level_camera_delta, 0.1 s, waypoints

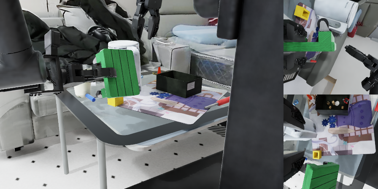R 10 132 1013, -13 99 9, -62 -1 -78, 57. L -105 226 835, 73 16 66, 66 -40 -63, 22. Camera 387, 0 33 94, 100 0 0

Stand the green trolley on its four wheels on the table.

R489503516505513503501 L512510490482495479478
